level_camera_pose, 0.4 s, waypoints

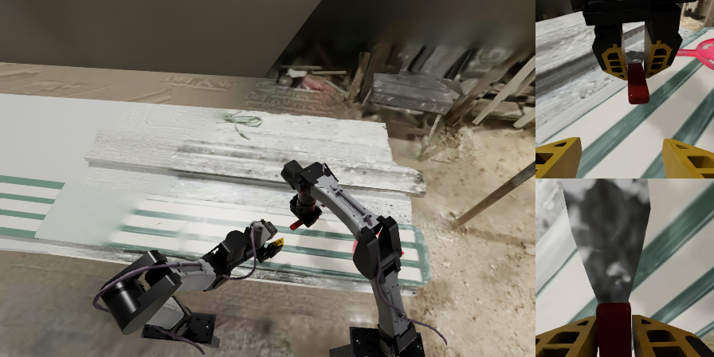R 133 856 416, 5 100 -3, 62 -6 -79, 20. L 33 840 358, 76 28 58, 60 2 -80, 51. Camera 951, 1 83 56, 100 -1 0
R533714354505600497562494421020 L508710340576528558560502420051

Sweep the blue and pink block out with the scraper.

R535711356504600502558499419000 L514710342578527556558500419050
